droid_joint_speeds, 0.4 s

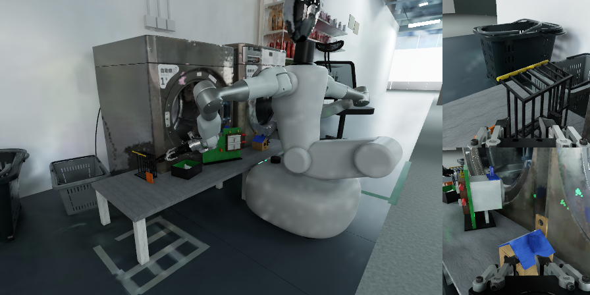R joints 56 -33 -113 99 50 16 -60, 307 -355 385, 55 75 -37, 81 -59 0, 29. L joints 0 -19 78 -103 -93 -38 -78, 473 572 338, 57 73 -38, 79 -61 1, 43. Camera -569 1156 758, 67 -68 -29, -71 -70 1

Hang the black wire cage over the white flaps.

[0.00, 0.00, 0.00, 0.00, 0.00, 0.00, 0.00, 0.71, 0.20, 0.00, -0.27, 0.11, -0.02, 0.09, 0.11, 0.57]
